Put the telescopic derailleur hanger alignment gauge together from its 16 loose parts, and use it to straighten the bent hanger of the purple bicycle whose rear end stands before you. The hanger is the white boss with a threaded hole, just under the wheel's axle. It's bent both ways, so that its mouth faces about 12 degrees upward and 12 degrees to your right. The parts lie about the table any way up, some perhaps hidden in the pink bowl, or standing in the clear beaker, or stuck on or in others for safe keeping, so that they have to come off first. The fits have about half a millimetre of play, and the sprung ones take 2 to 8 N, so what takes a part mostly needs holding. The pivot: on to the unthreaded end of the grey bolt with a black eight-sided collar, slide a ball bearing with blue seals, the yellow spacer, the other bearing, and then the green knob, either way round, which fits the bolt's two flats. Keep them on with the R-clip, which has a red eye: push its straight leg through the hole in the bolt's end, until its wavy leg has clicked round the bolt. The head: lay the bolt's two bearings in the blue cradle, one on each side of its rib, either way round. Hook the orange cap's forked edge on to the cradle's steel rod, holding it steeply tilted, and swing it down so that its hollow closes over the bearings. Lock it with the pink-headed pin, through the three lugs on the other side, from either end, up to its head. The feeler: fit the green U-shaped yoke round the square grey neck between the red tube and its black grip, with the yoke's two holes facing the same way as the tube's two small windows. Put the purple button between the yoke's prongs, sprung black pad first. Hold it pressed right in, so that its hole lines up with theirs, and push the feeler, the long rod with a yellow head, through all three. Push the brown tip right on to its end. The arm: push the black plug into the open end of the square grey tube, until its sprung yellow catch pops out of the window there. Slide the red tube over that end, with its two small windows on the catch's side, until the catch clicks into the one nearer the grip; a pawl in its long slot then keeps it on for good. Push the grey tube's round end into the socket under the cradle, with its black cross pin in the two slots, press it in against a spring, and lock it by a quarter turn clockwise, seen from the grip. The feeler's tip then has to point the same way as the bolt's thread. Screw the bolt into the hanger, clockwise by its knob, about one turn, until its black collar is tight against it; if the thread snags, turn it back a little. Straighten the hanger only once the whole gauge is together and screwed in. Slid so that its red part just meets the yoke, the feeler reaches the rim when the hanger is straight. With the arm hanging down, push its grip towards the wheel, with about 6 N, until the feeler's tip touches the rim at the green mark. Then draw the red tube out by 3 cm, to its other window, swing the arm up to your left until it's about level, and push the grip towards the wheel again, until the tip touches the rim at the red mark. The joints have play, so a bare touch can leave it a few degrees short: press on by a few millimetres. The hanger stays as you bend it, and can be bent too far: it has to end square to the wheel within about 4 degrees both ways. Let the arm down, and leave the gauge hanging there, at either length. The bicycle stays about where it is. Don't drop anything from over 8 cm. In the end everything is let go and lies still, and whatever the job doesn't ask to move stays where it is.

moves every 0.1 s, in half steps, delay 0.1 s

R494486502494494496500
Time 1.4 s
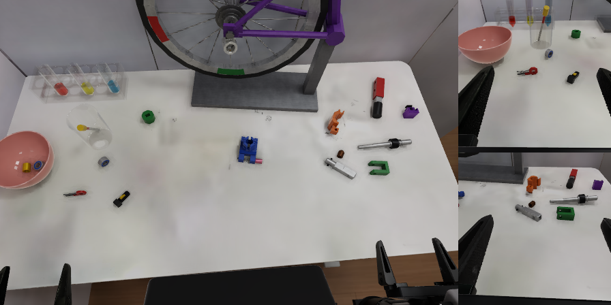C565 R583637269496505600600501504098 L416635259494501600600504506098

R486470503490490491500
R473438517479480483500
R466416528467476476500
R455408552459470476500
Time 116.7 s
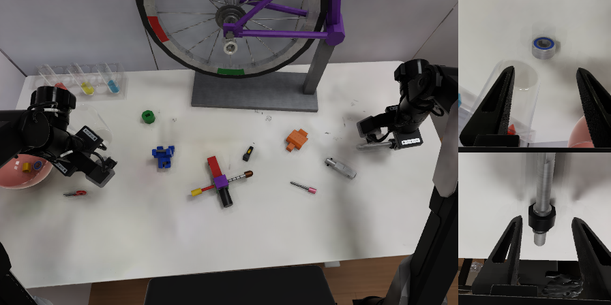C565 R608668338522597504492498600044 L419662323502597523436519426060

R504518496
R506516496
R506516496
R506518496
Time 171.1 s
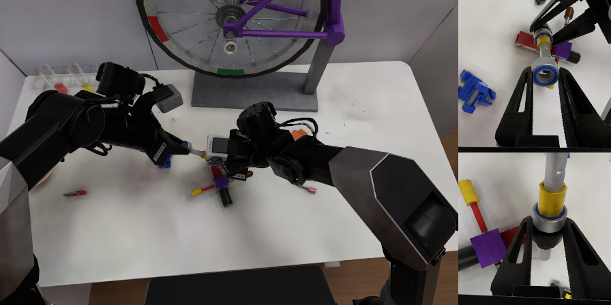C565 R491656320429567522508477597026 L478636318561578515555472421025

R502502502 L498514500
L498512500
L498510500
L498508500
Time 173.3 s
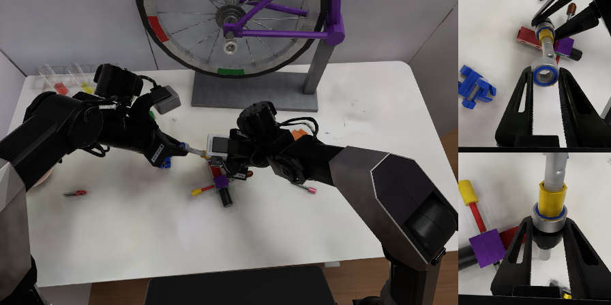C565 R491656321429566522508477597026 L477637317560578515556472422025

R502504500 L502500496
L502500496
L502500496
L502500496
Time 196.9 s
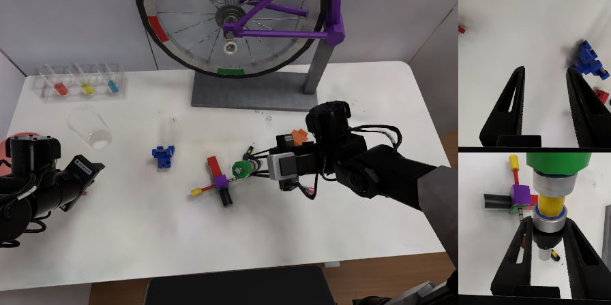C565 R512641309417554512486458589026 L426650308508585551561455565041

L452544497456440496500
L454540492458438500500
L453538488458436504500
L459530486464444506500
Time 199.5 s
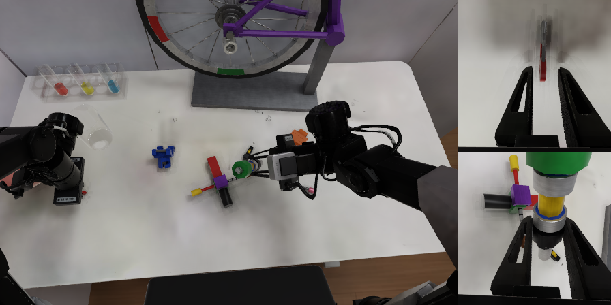C565 R512641309417554512486458589026 L409671304484599499488499599026

L498516498
L498512496
L498508496
L500504498498502500475
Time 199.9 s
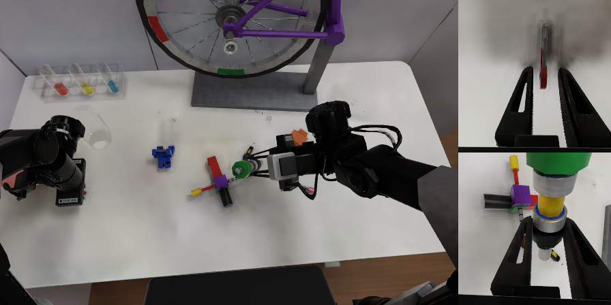C565 R512641309417554512486458589026 L409673304484599499488499599026

L500504498500502500475
L500502498500502500489
hold
hold
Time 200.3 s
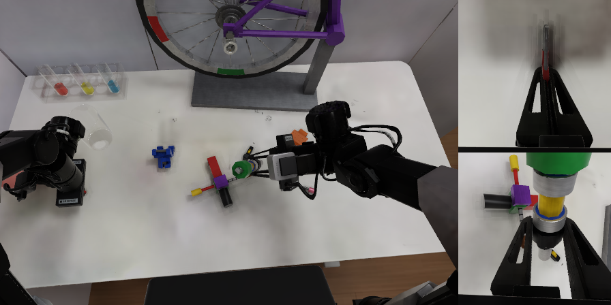C565 R512641309417554512486458589026 L409673304484599499488499599004

hold
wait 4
R484484501508488504490 L500484500
R468468504516476509490 L500468502
R441454513529460520490 L512448503506506498497
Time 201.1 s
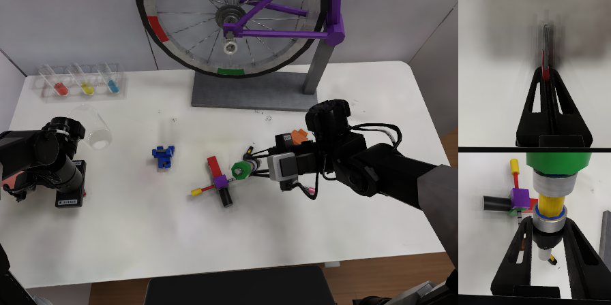C565 R510638309415552509482454587026 L409673303484599497489502599004

R423450516541446526490 L522432507514514497497
R423486516539446526490 L544438496526534491497
R427524516533450522490 L565454491539550486497
R453540512516470509490 L577464478543558484497
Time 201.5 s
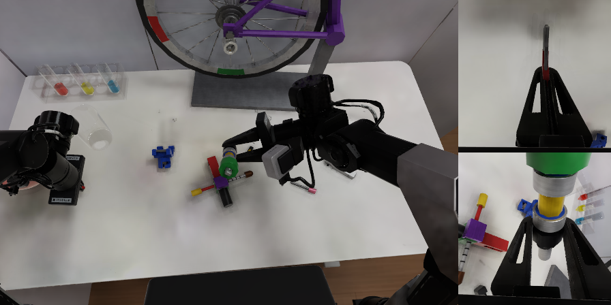C565 R498628311406534490467425558026 L414663304488599512506489599004

R474534509502488500490 L581466474547562484497
R490518501 L585466474549564485497
R494502500 L586466472549564485497
L586466472547564484497
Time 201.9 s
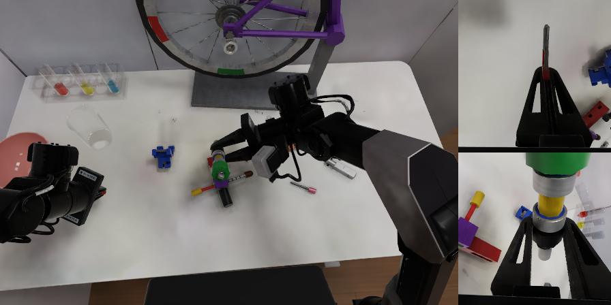C565 R493634312407533483463423552026 L431657300512590543544457578004

L584466472547564482497
L583466474547566482497
L581468474547564484497
L581470474547564484497
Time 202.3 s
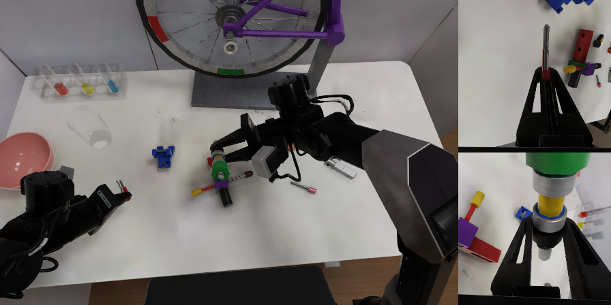C565 R493634312407533482463423552026 L448650295546569556565431532004

L582472472545564484497
L581474474545564484497
L581476474543564484497
L581476476543564484497
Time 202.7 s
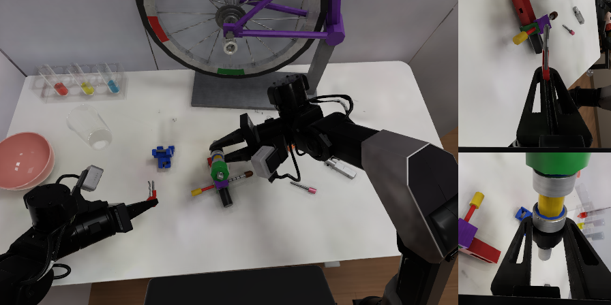C565 R493634312407533482463423551026 L465643290577543546558423475004

L583474478543564484497
L581474478543564486497
L579476478543562486497
L565472491533548488497
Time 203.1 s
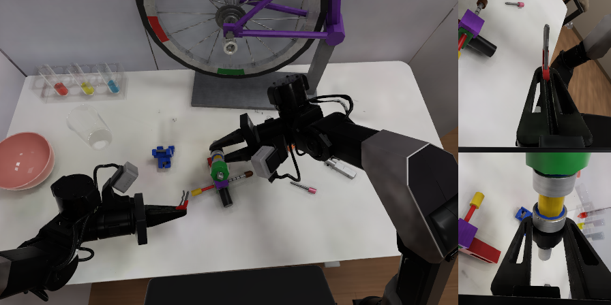C565 R493634312407533482463423551026 L481639284596524516528434431004

L552476501522534491497
L535470514512516495497
L525466523
L517470521500500500497
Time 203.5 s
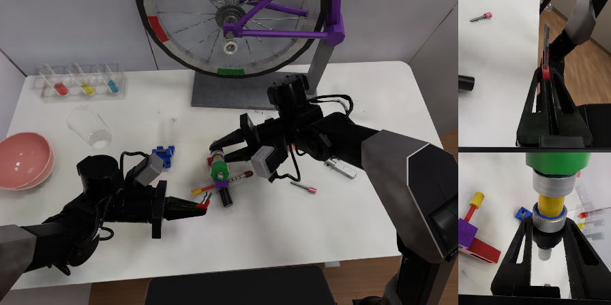C565 R493634312407533482463423551026 L489634284598518499510443418004

L513476517
L508486508
L504490504
L502494502
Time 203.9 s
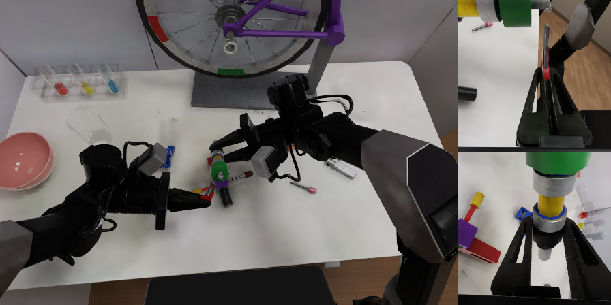C565 R493634312407533482463423551026 L491631287598518499510443418004

L502494502
L502496502
L502496502
L500496502
hold
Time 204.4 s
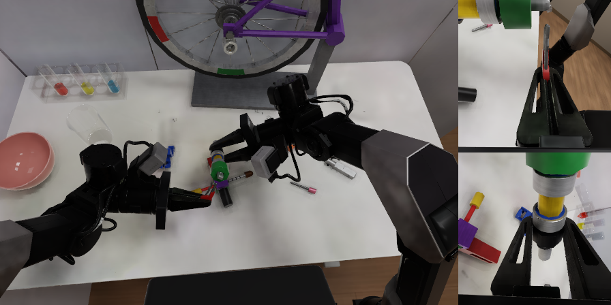C565 R493634312407533482463423551026 L491631287598518499510443418004

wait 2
L500504504
L500510508498498500497
L497514510
L498514506498498502497
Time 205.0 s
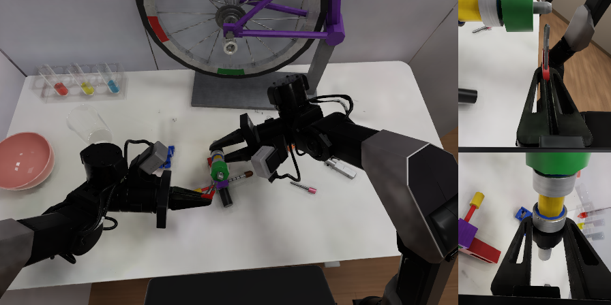C565 R493634312407533482463423551026 L492631288598518499510443418004

L500506506
L504498506
L504498504
L504498502
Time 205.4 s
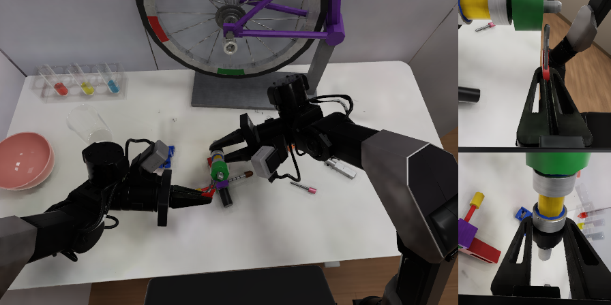C565 R493634312407533482463423551026 L492631289598518500511442419004

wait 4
L498506498498502500497
L496510494
L496508496
L500500500
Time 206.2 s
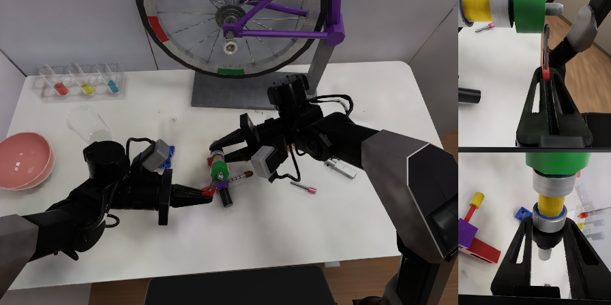C565 R493634312407533482463423551026 L492632289598518500510442419005

L504496504
L504496502
hold
hold
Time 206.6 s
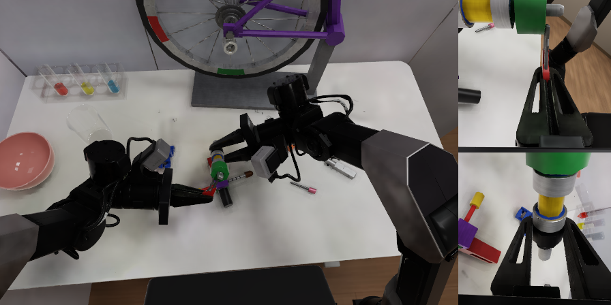C565 R493634312407533482463423551026 L492632289598518499510442419005

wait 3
L502498502
L504494504
L504494504
L504494504
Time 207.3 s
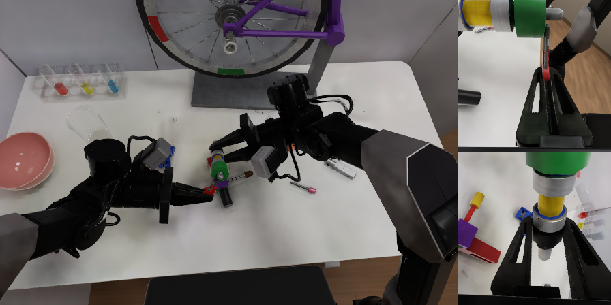C565 R493634312407533482463423551026 L493631290598518499510442419005

L504494504
L504494506
L504494506
L504494506
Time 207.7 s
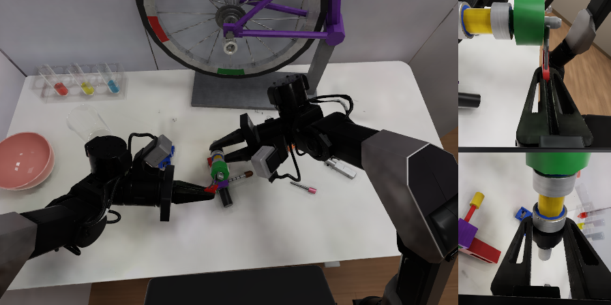C565 R493634312407533482463423552026 L493630290598518499510441420005

L502496504
hold
hold
hold
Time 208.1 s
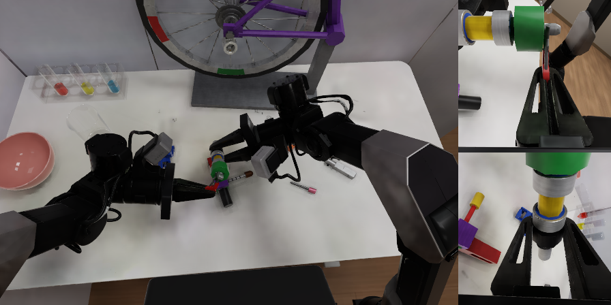C565 R493634312407533482463423551026 L494629291598518499510442419005

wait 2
L502500502
L502498504
L504496506500498498497
L506494506
L506492508
L506490508
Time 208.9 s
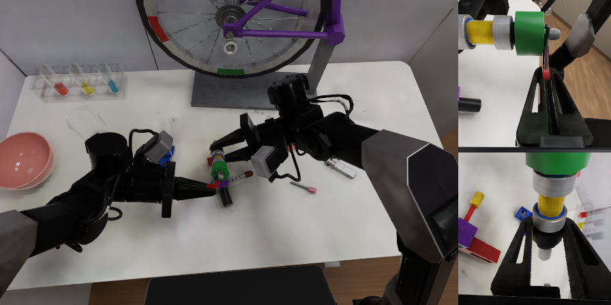C565 R493634312407533482463423551026 L494628292598518499510441420005

L505488510
L506490508
L506492506
L504492506
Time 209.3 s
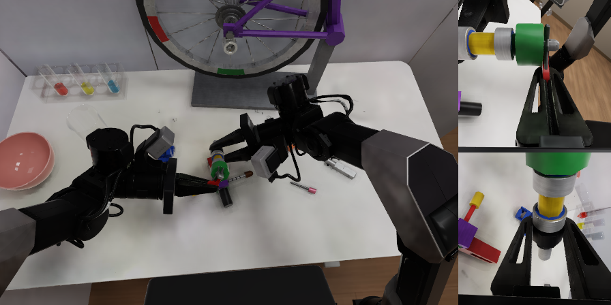C565 R493634312407533482463423551026 L495627293598518499510441420005

L502494504
L498496500
L496498500
L496498498
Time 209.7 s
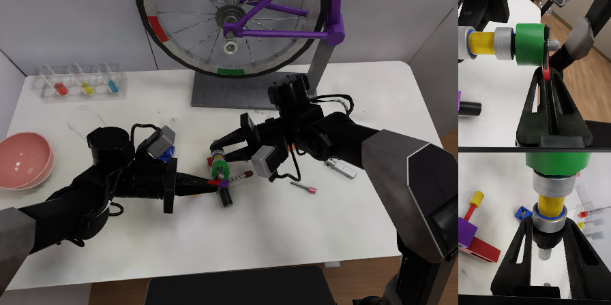C565 R493634313407533482463423552026 L495627293598518499510441420005

hold
hold
hold
hold
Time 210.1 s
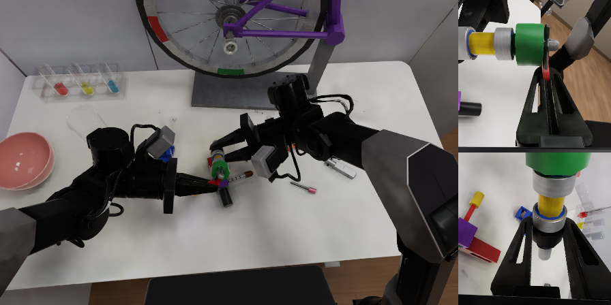C565 R493634312407533482463423551026 L495627293598518499510441420005

L498498500502500498514
L500498500502500498509
L500498500500500498505
R504500504
R504500504
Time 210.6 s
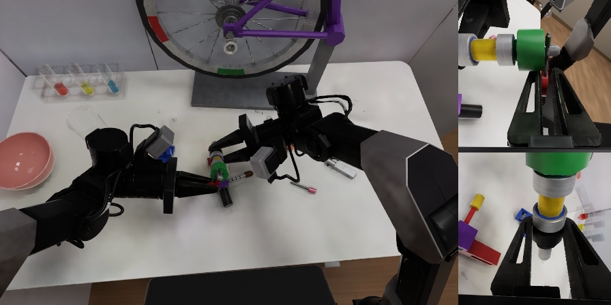C565 R492634312407533482462423551026 L495626293599517500510442419013

R504500504
hold
hold
hold
hold
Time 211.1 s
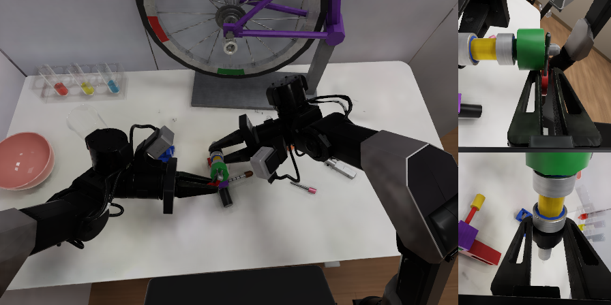C565 R492634312407533482462423551026 L495626293599517500510442419013

L488494503
L476488505
R504502500498500502490 L455486520502492506500
R506506500 L438486531503486510500
R538518498496502502490 L425506556501466526500
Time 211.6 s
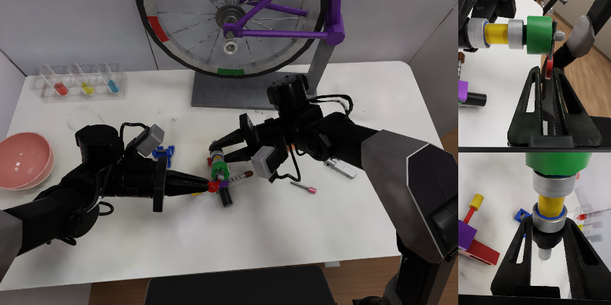C565 R493633312407532481463422551026 L489626295598520502513441421013

R567528491494502504490 L418530576498448540500
R572520506496516494490 L412542581494440546508
R561506521499528486490 L408546583494438546508
R533490514502520492490 L426556566493438548534
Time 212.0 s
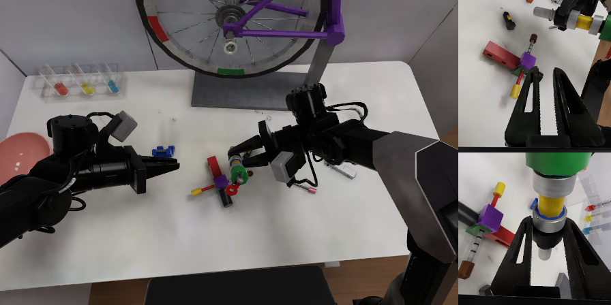C565 R503639312407534486464425556026 L472634309581547534557449436018

R514488503502506498490 L445566549493440550530
R504494498 L475578525491444550531
L489590511491442550517
L502590502492450546508
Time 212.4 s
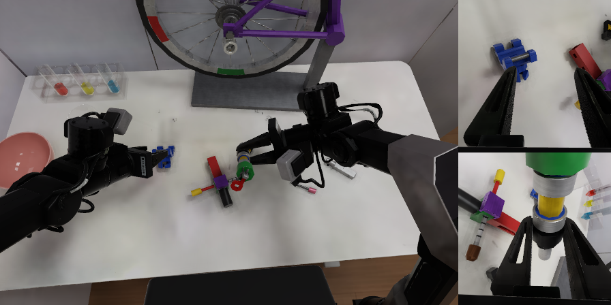C565 R506638313407536491466426558026 L459647320536570562593475475060

L506584500492456542500
L506556502493472528500
L510532503495488516500
L504508504500494506500
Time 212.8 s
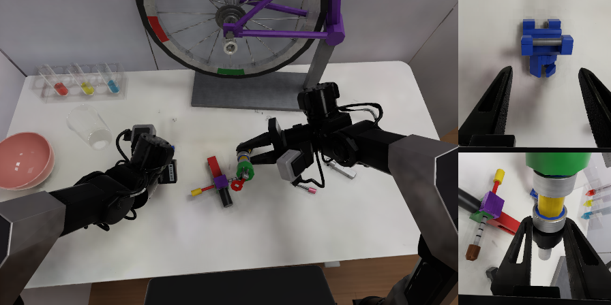C565 R506637313407536491466426558026 L459661320500578562600498503064

L504500502
hold
hold
L500512504500500502486
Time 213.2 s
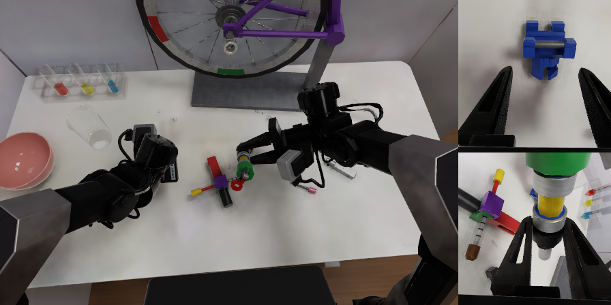C565 R506637313407536491466426558026 L459661321498578562600499505064

L497524510500500504486
L499532512500500504492
L499532510
L498526508
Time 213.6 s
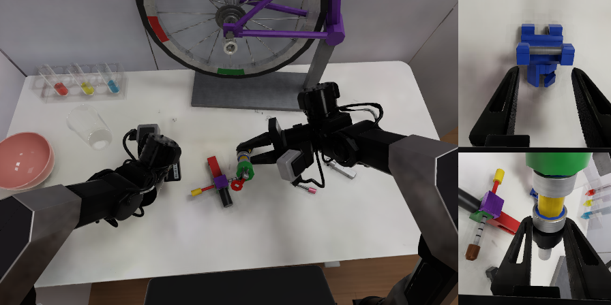C565 R506637313407536491466426558026 L460665322497578563600499505051

L498520506
L500516506
L500516508
L499514510
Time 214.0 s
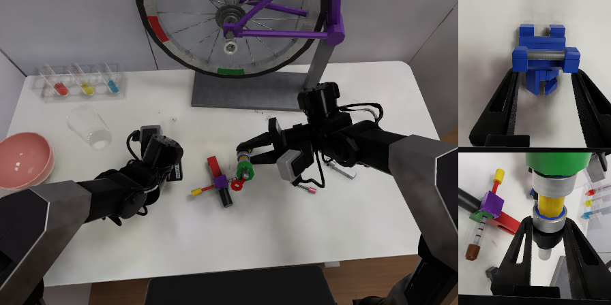C565 R506637313407536491466426558026 L460668324497578563600500505051

L499512510
L500508508
L500504504
L500500504500502500460
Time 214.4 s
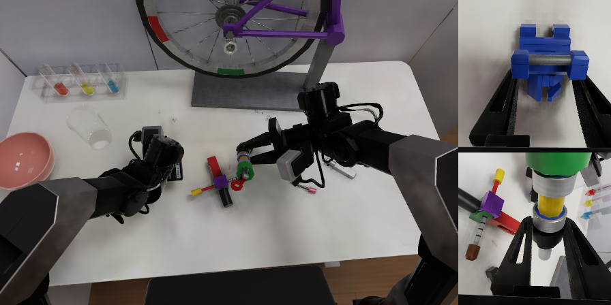C565 R506637313407536491466426558026 L459671325496578562600501505051

L500500504500502500460
L500500504500502500465
L500500502500500500472
L500500502500500500472
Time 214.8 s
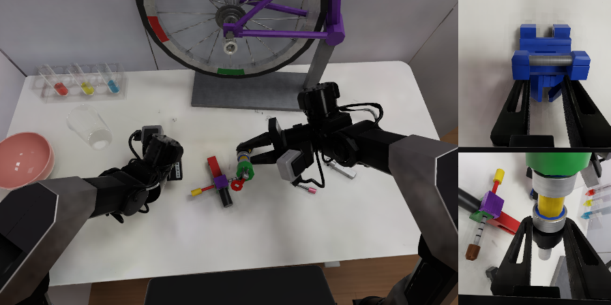C565 R506637313407536491466426558026 L459671325497578562600501504030

L500500500500500500472
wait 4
R500486496510496495490 L502482500
R501472490519492489490 L502466498
R503434482537486476490 L512440495506508498490
R505406474554478465490 L522418493510516495490
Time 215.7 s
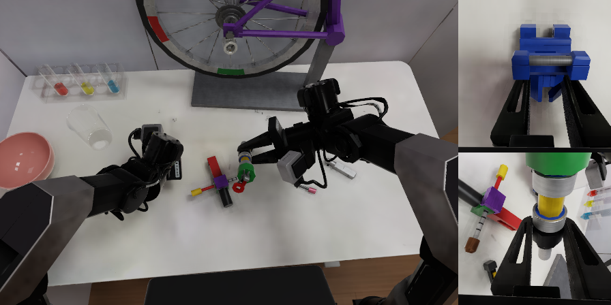C565 R507635313411544492457424549026 L459668324496579561600502504030

R506392470564474463490 L549410479518538493490
R504396468566472461490 L568410463526556491490
R504424466564474459490 L581410448531568490490
R502444466564472459490 L583412442531572490490
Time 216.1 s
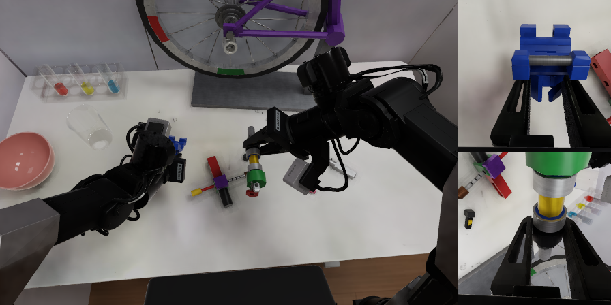C565 R510619308429571504430429506026 L470652320520570569596499473030

R500464468552476465490 L587420444533574488490
R496472470544478472490 L585430444535574488490
R483500481525486485490 L583454444533574490490
R473524489508494496490 L585468444530572492490
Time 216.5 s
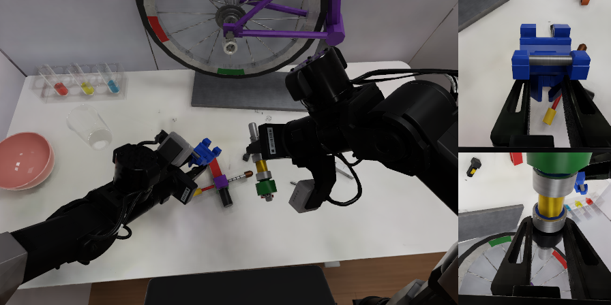C565 R511613304446581522417452473026 L488637309561551561568505427030

R476532497 L579474450528568491490
R484530497 L577476452526566491490
R490516499 L554486469518544495490
R494510500 L535488484512526495490
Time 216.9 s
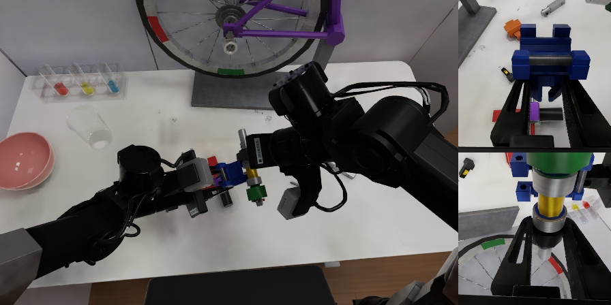C565 R508617303446581522417453470026 L502632299586538534529519406030

R498506500 L516492493506512496490
R498504500 L506496498
L502498498
L502498498
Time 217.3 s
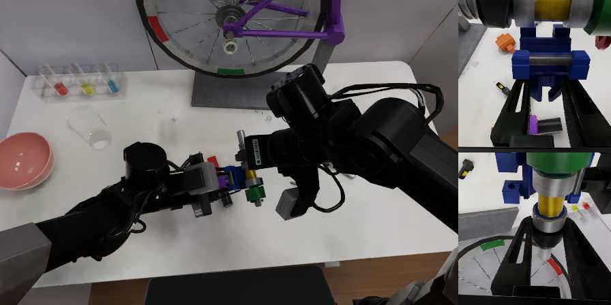C565 R507617303446581522417453470026 L505631298589535528522522405030

hold
hold
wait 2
R502506502
R504512504496500500490
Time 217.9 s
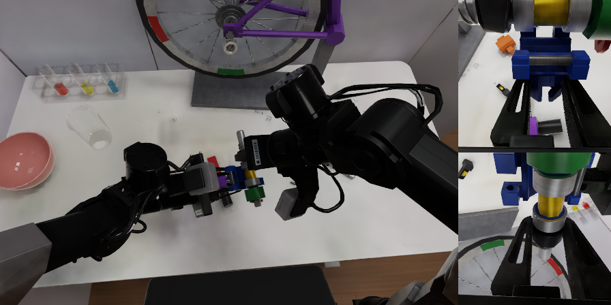C565 R507618303446581522417453470026 L505631298589535528521522405030

R504510504
R500510504
R498510502
R498506500
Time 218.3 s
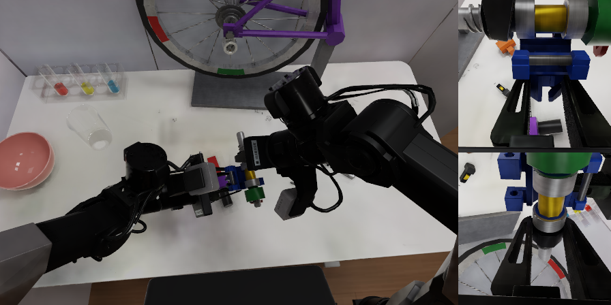C565 R507619304446582521417453471026 L505631298589535528521522405030

hold
hold
hold
R504492500
R508484500
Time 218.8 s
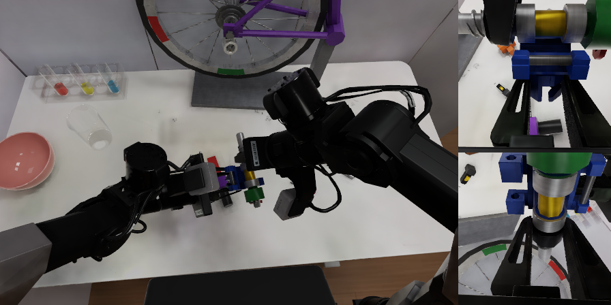C565 R507620303447582521416453471026 L505631298589535528521522405030

R502492502
R496504504
R496508502
R498506500
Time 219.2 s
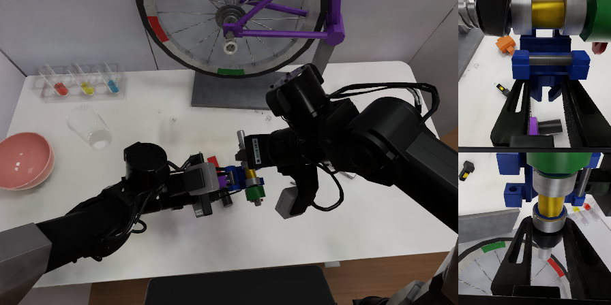C565 R507619304446582521417453471026 L505631298589535528521522405030

hold
hold
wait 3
R496504502
R494508502
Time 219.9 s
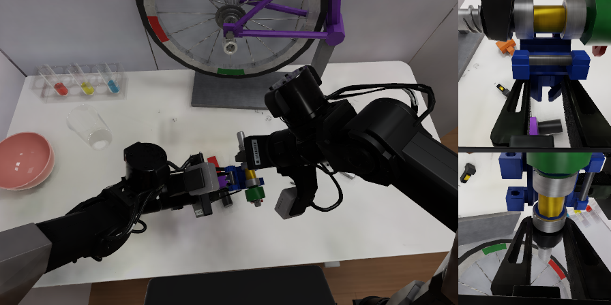C565 R507620304447582521417453471026 L505631298589535528521522405030

R492512502
R492514500
R494510498
R496506498
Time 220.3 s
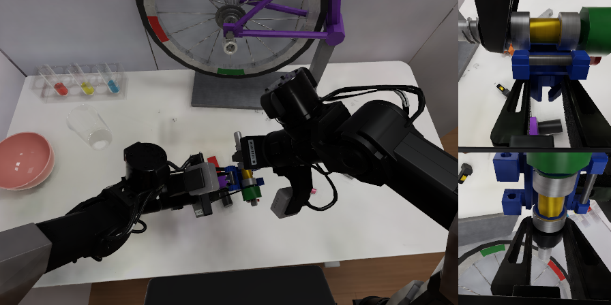C565 R506621304446582521417453471026 L505631298589535528521522405030

R496506500
R494506500
R494508500
R496508500
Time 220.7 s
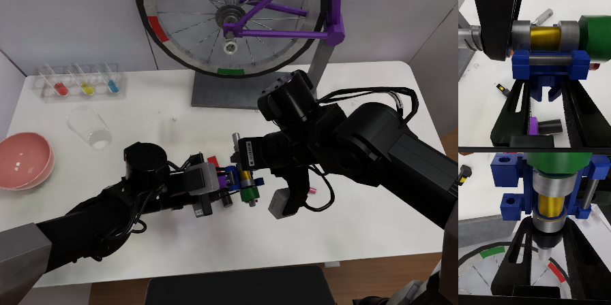C565 R505622304446581521417452471026 L505631298589535528521522405030

R496508500
R496506500
R498504498
hold
